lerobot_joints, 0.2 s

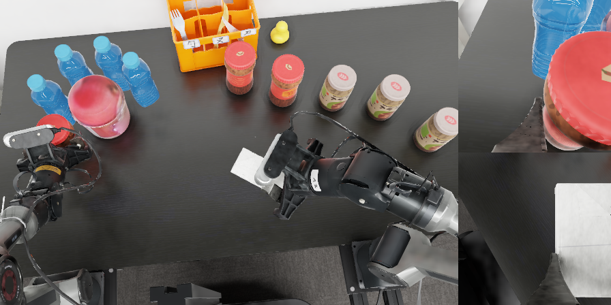R joints 53 57 -44 2 48 -5, 148 -98 190, 29 44 -85, 83 -55 0, 49. L joints 5 79 -16 0 -23 -5, 311 330 81, 79 7 -61, 10 -100 1, 70. Camera -46 -5 895, 34 -2 -94, -11 -99 -1
{"right_j1.pos": 52.9, "right_j2.pos": 57.0, "right_j3.pos": -43.8, "right_j4.pos": 2.0, "right_j5.pos": 48.1, "right_j6.pos": -5.4, "right_grip.pos": 49, "left_j1.pos": 5.3, "left_j2.pos": 78.7, "left_j3.pos": -15.5, "left_j4.pos": -0.4, "left_j5.pos": -23.2, "left_j6.pos": -4.9, "left_grip.pos": 71}

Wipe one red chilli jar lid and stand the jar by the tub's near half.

{"right_j1.pos": 52.9, "right_j2.pos": 57.0, "right_j3.pos": -43.8, "right_j4.pos": 2.0, "right_j5.pos": 48.1, "right_j6.pos": -5.4, "right_grip.pos": 34, "left_j1.pos": 4.9, "left_j2.pos": 74.9, "left_j3.pos": -14.9, "left_j4.pos": -1.2, "left_j5.pos": -20.0, "left_j6.pos": -4.2, "left_grip.pos": 79}
